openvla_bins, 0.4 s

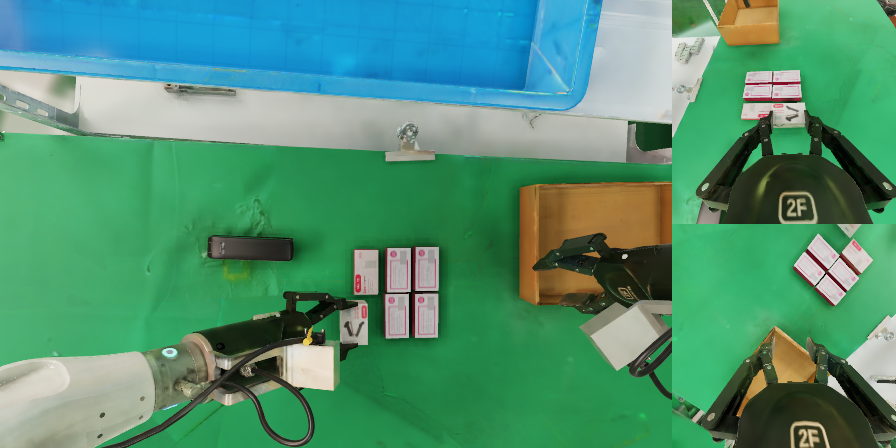R 293 78 603, -29 14 95, -63 -77 -9, 56. L 18 142 634, 68 -2 73, 1 100 2, 52. Camera 679, 9 1 -100

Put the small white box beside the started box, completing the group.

132 128 128 129 129 132 148 131 128 128 128 128 128 126
